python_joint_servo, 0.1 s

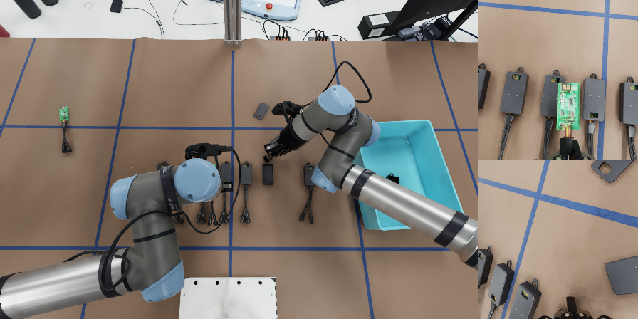R joints 40 -53 64 -35 136 55, 482 -125 16, -18 47 -86, 31 -81 -50, 0. L joints -19 -130 -97 -88 -93 -82, 365 52 67, 17 1 -99, 7 -100 0, 12. Camera 193 -21 796, 34 -1 -94, -1 -100 1
right.servo_j([0.695, -0.928, 1.115, -0.606, 2.376, 0.967])
right.gripper.move(0.000)
left.servo_j([-0.336, -2.277, -1.697, -1.541, -1.620, -1.429])
left.gripper.move(0.012)

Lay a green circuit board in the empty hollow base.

right.servo_j([0.692, -0.929, 1.113, -0.605, 2.375, 0.969])
left.servo_j([-0.312, -2.493, -1.455, -1.579, -1.602, -1.387])
left.gripper.move(0.000)
